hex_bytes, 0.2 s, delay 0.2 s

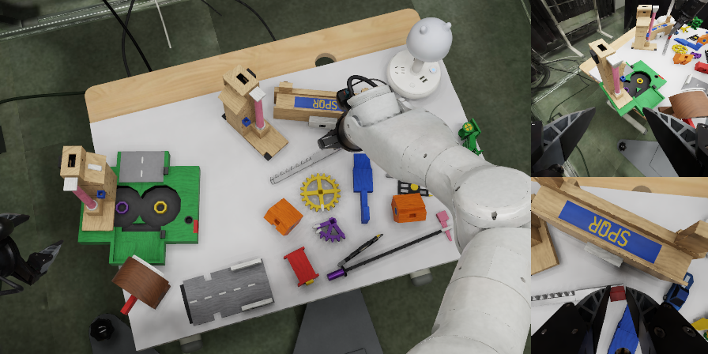R 166 1171 477, -11 96 26, 93 1 37, 23. L -395 1022 240, 37 76 53, 81 2 -59, 74. Camera 1230, 0 95 32, 100 0 0

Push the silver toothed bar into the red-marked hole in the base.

7FF80180680C80A80B8FA87E8358C893483469114C
